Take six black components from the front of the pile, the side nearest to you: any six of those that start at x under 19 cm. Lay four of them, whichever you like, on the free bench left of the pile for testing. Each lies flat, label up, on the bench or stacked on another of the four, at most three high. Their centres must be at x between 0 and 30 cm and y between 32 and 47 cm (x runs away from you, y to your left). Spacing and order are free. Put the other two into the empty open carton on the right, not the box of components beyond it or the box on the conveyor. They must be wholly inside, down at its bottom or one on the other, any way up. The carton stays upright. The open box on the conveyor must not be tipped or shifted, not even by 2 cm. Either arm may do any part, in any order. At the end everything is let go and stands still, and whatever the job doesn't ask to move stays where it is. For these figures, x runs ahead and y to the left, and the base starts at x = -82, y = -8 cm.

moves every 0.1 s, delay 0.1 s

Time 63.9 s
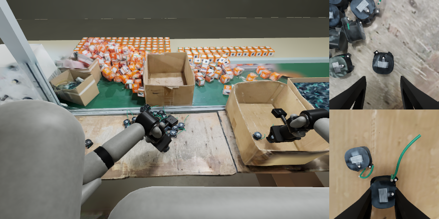C546 R629667359499594533600499506027e611578273 L502666352524594524570500429043e446595279

R495512505
R495508505
R495504504501500501519
R495501504501500501519
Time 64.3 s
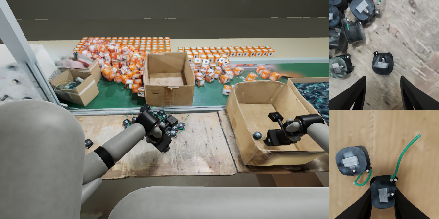C546 R628672359499594534600499506028e608581275 L502666352524594524570500429043e446595279

R496499503501499501516
R497498502
R498493501
R497489499
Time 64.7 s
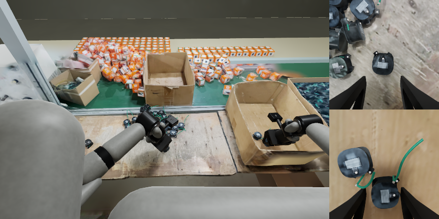C546 R628672360498594535600500507044e609580274 L502666352524594524570500428043e446595279

R496478495
R496472490
R495466491
R493466493
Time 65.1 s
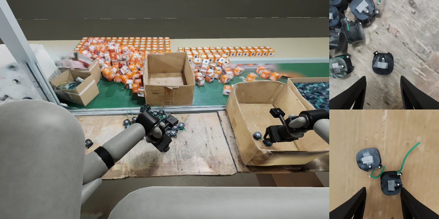C546 R625661358497594535600500507044e613577269 L502666352524594524570500428043e446595279

R491471494
R489472495501495500510
R488470494502492501510
R487469495503490501513
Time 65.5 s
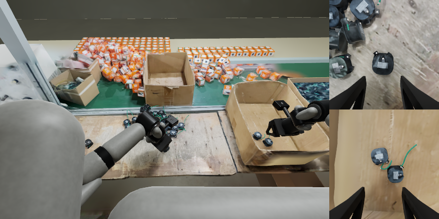C546 R621648357495593537599500512052e618572264 L502666352524594524570500428043e446595279

R488470496504489501508e512482486
R487474496503490501512e510484487
R488480495502492501508
R489484496502493501505
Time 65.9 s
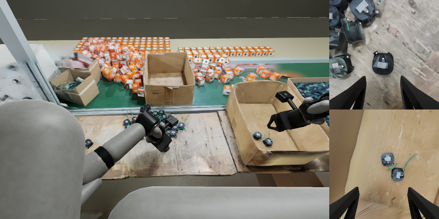C546 R617636357491591541597499524066e623565260 L502666352524594524570500428043e446595279

R494492497501496501500
R495493498500497501500
R493492498
R492490499
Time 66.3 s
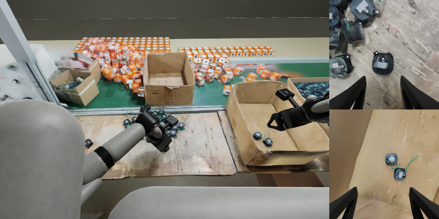C546 R615633356488590541596499528066e624562259 L502666352524594524570500428043e446595279

R494491499501498501500
R495494497 Le498495503
R496495498 Le498495503
R495494499500498501500
